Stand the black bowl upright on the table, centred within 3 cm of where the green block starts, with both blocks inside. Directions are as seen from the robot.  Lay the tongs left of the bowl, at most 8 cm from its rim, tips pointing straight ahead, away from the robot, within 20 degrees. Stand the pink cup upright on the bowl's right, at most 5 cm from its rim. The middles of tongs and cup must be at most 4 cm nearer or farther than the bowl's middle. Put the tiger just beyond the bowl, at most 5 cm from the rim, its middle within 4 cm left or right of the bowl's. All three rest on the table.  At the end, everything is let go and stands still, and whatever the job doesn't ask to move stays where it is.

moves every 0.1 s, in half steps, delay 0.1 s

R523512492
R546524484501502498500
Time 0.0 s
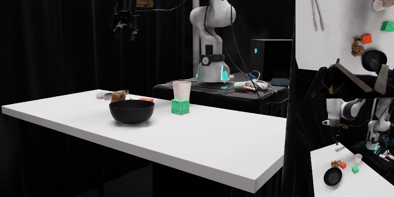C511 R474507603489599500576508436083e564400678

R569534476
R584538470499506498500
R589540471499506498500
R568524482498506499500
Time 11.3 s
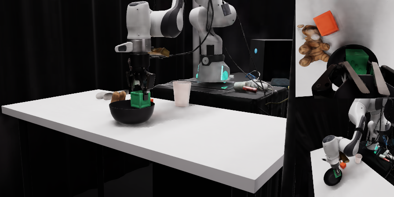C511 R491561559502600501567499426048e542429642

R478538490
R480536490
R481534493
R483534495
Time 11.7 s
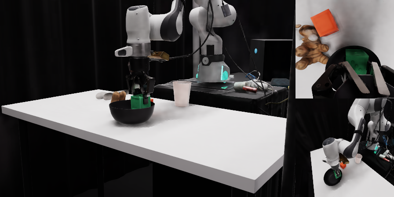C511 R491564559502600501567499426048e541431641

R482536497
R484532498
R484528498
R485524496
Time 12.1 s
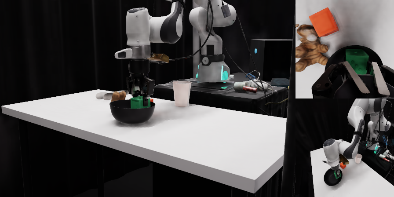C511 R491566559502600501567499426048e541432641

R485522496
R485522496
R487520496
R490516497
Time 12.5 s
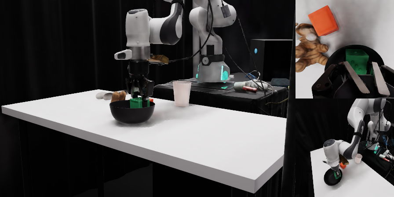C511 R490567559501600500567499426048e541433640

R493508496
R495502496
R497498497
hold
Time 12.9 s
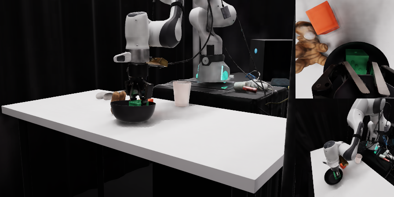C511 R489569559501600500567499426048e540434639

hold
R501498504
R501498504
R501498504
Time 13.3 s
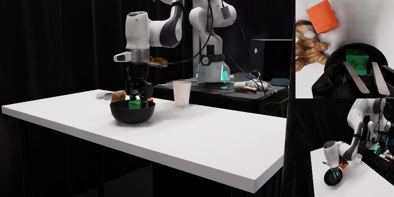C511 R489569558500600500568500426048e540434639

R501498504
R501498504
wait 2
R501498502500500500524
R501498502500500500524
R501498502500500500524
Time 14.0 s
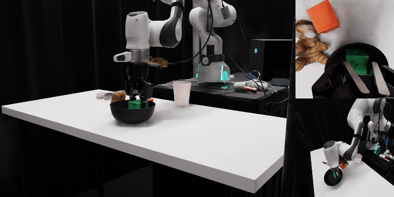C511 R489569559500600500568500427054e540434639

R503498503500500500517
R503498503500502500505
hold
hold
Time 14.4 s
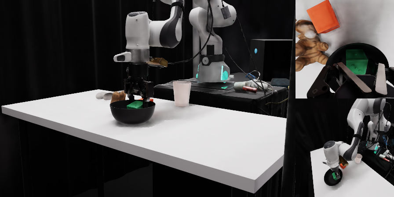C511 R489569559500600500568500426072e540434639

hold
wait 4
R501472498
R501448496
R513422470507500504488
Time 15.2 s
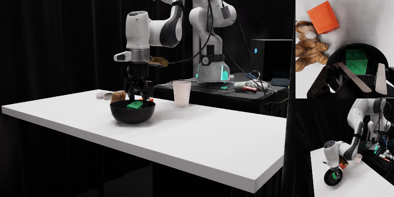C511 R489567558499600500567500426072e542433640

R525404449514500510488
R534418431517498513474
R533444422517498513485
R522472429515500513486
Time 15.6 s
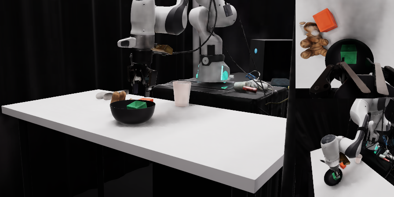C511 R494553552494600506567508427045e546430639

R508494442512500510500
R498506449510500507500
R490514462509500505500
R489518466507500504495
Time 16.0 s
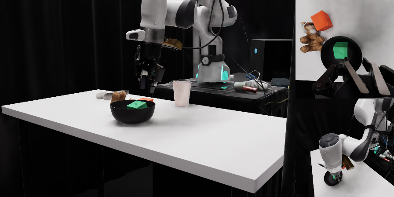C511 R497549546490599511567515427044e550431635

R493520467505500504495
R497520466
R499520466
R499518466505500504500
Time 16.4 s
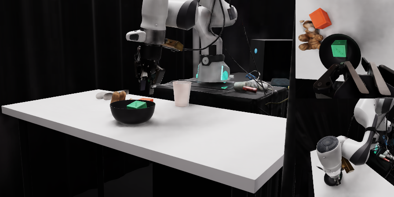C511 R497550543489599512566516427039e550434633

R499518466505500504500
R498516470
R496516476
R495516482
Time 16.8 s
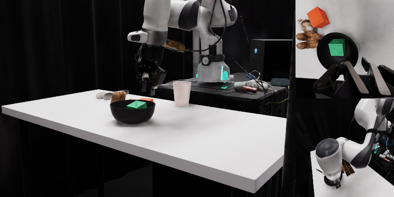C511 R497551540488598513566518427039e551436631

R494514486
R495512488
R495512488
R496510486
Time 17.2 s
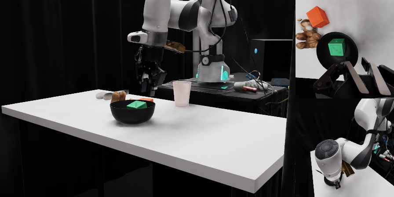C511 R497552540488598514566518427039e551438630

R496508486
R497504489
R499498496
R500496500
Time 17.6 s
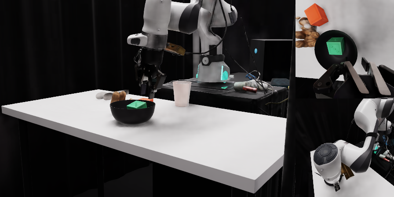C511 R497553538487598514566519427039e551440629

R501494502
R503496505
R503496505
R503498505
R503498505
R503498505
R503498505
R503498505
R504516501
R502534499
R503556497
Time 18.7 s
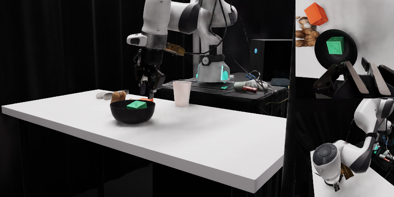C511 R496554539487598515566520427039e551441628

R500576492
R498584487
R494584484
R493568481
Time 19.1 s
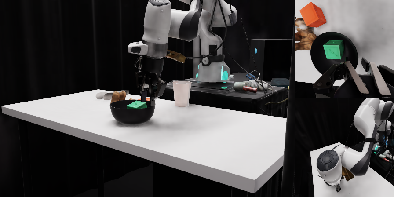C511 R498563541488598516567520428039e550444627

R491550479
R490532476
R491522474
R490516476495500503460
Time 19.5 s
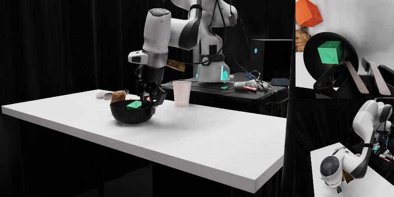C511 R498568541488598516567520428039e549447626

R490516476495500503460
R491516479495500503462
R491516479495500503478
R491516479495500503493
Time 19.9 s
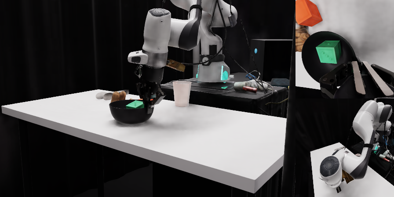C511 R497568540488598516567520428005e549447626

R495518480
R495518480
R497518482
R498516485
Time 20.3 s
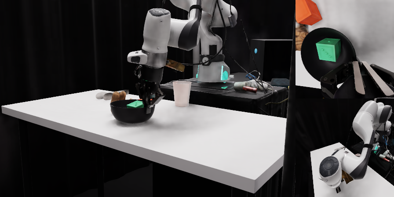C511 R497568539488598515567520428003e549448626

R499514489
R500514492
R500514494
R501498496
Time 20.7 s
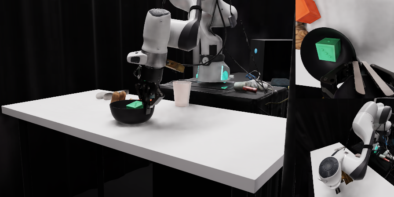C511 R496568538487598515567519428003e549449625

R502484499
R503460503
R505438505
R506440508
R507446512
R508456517
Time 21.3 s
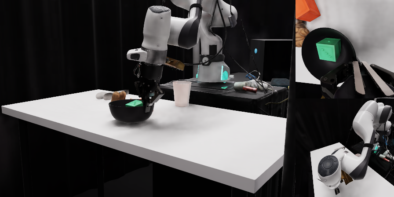C511 R496565536486598513567519428003e549448626

R509464521
R510470524
R510474522
R508482517
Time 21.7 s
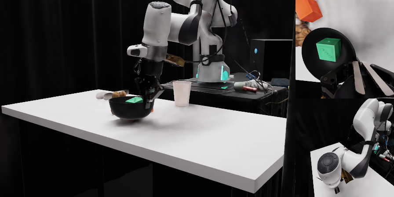C511 R496561538486598513567519428003e550445627

R506490508
R503500503
R501506498
R499508496
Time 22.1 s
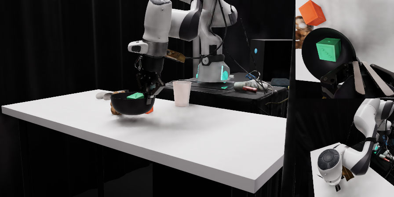C511 R497559539487598514567519428003e550442628

R498506493
R498504491
R498504491
R498504491
R498504491
R496504493
R496504493
R496504493
R497502495
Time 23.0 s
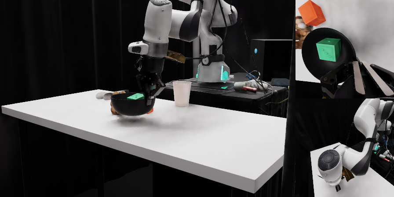C511 R497560539487598514567519428003e550443628

hold
hold
hold
hold
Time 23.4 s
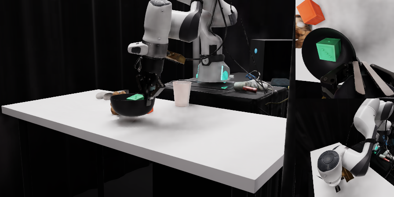C511 R497560538487598514567519428003e550443627

hold
R507474506501506498497
R514448510501510498497
R535440529501516498497
R559438548502518499497
R570450560502518499497
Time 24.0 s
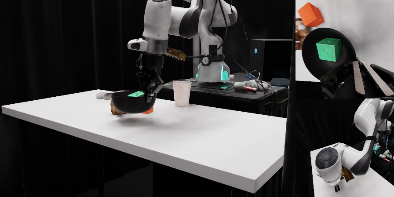C511 R499555538488598514562518423003e552440629

R584464576502518499497
R588476584502518499497
R583484580502518501497
R583488580500518500497
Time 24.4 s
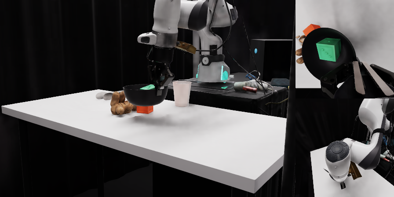C511 R510552546490598517554519418003e556431633

R583488580498520501497
R578488576498518501497
R579486581498518501497
R581486581498518501497
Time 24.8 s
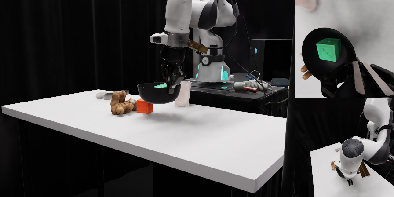C511 R521552554492598518546520413003e560424637

R576486578498518501497
R575502573498520501497
R572518568498520499497
R560524559498518499497
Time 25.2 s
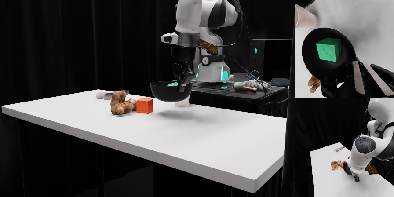C511 R532553562493598519537520409003e564418641

R541534545498512501497
R526536534498508501497
R516536525498506501497
R509536521
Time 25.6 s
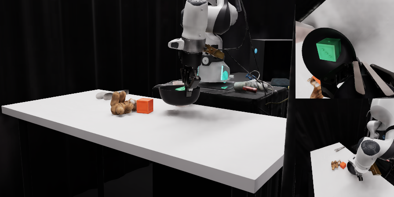C511 R537558566494598519531520407003e565418641

R506534516
R505528512498502501497
R502524513
R502520513
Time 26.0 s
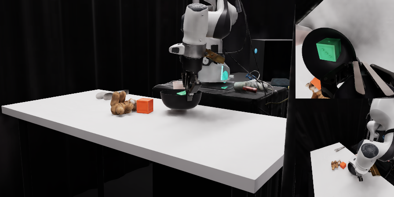C511 R538562567495598519530520407003e565419640

R504520516
R503520518
R503518518
R502512515
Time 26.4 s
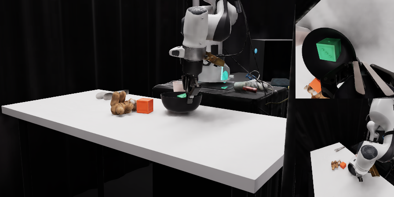C511 R538565568495598519530519407003e564420639

R501508513
R501504513
R501502511
R501502511
R501502511
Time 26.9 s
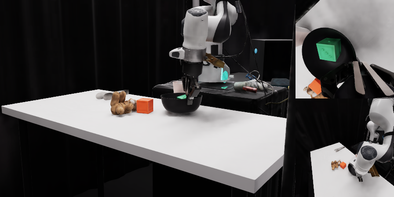C511 R538566568495598519530519407003e564420639

R501500511
R502498509
R502496507
R502494507
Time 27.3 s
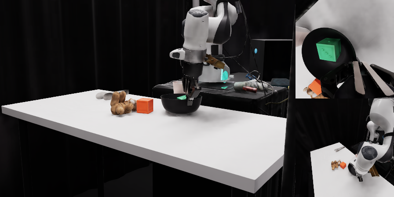C511 R538567568494598518530519407003e565420639

R500494506
R501494504
R500494500
R501496498
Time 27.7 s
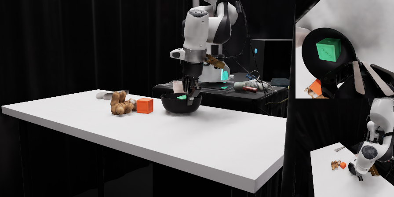C511 R538567570494598518530519407003e565420639

hold
hold
hold
hold
R500500500501500498531
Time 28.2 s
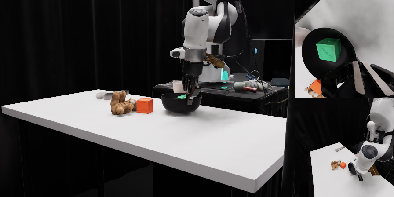C511 R538566569494598518530519406003e565419639

R500500500501500498531
R500500500501500498530
R500502500500500500517
R500502500500500500505
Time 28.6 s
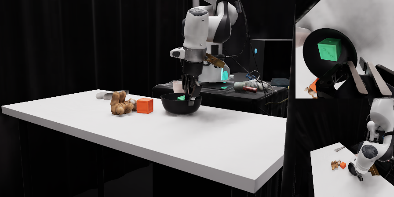C511 R538566569494598518530519406034e566419640

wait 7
R500472500500502500500
R499444502
R475426514496518499515
R452416530493534496515
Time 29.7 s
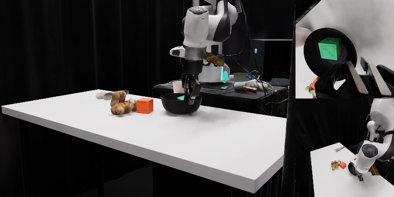C511 R538562569494598517528518406034e565417642

R429434546490542497526
R413458558490544497513
R426480554492538498511
R430492547492538500512
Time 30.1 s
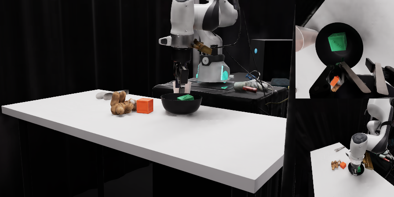C511 R526554575500599513508513401060e563413648

R430498540489538501512
R439498532489534501511
R434494535489536503511
R427492537489538503511
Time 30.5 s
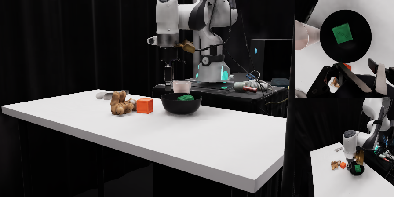C511 R516555581502600509491510401073e560411652

R434490533491534504510
R436488534491534504500
R442490529491532504500
R447490524491530504500
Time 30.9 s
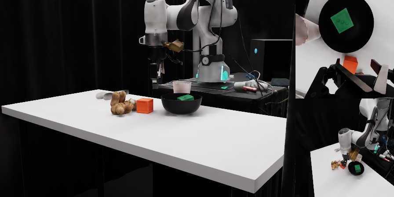C511 R506554587502600505473506404083e558411654

R454492522491524504500
R466492515493518504500
R474498511495512503500
R481500509497510503500
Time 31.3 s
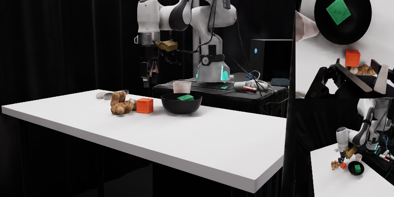C511 R500554590501600502464503407083e556411655

R481504507497508503500
R479506507497508503500
R479508507497506503500
R477510506498506501500
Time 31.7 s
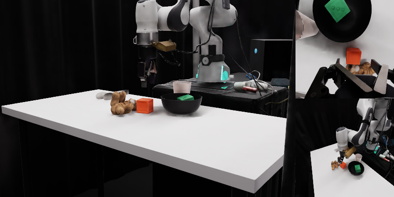C511 R498554591501600502461502408083e556411656

R476512504498506501500
R479510500
R484510498
R487510496
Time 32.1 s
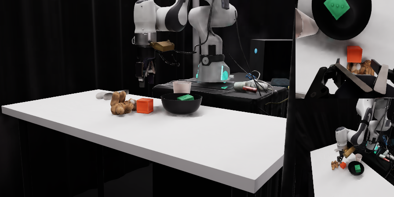C511 R497554593501600501459502409083e555411656

R489510495
R489510495
R489510495
R489508495
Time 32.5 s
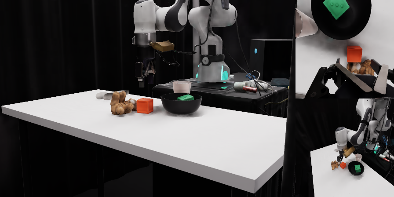C511 R496555592501600501458501409083e555411656

R491506495
R493502496
R495500495
R497498495
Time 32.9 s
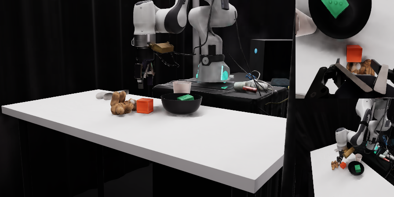C511 R496556592500600501458501409083e554411655

R499498498
hold
hold
hold
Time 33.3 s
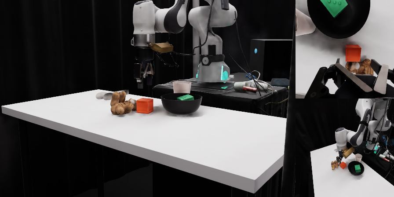C511 R495556592500600500459500409083e554412655

hold
R499520498
R497540495
R495564495
R494582492499498502500
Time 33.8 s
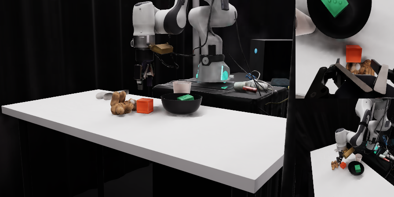C511 R495559592501600501459501409083e553414653

R494584492
R496580491
R499560489
R499542487
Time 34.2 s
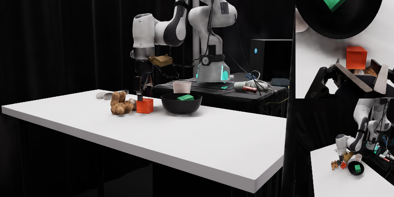C511 R495571592500600502459502409083e550419647

R501522490
R501510490
R502502492496500499460
R502498492496500499460
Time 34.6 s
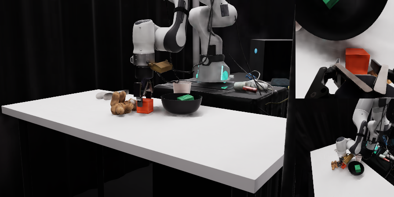C511 R494575592499600502460502409081e549422645

R502498492496500499460
R504498493496500499460
R504498495496500499460
R504498495496500499460
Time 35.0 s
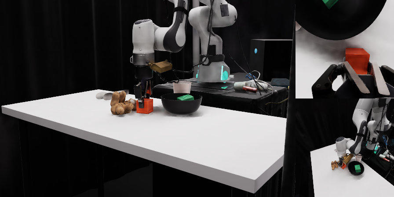C511 R494574592500600502460501409048e548422645

R504498495496500499460
R504498495496500499460
R504498495
R504498495
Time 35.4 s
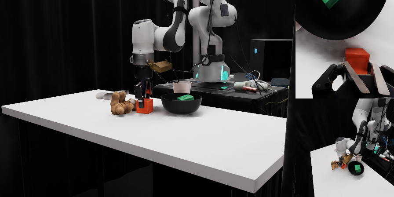C511 R494574592500600501460501409048e548422645

R504498495
R504498495
R505484495
R507468498
R508446500
R509426505
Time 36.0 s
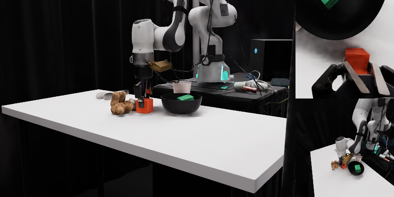C511 R494573591500600500460500409048e548421646

R512434510
R516448517
R518468524
R516482525507500498490
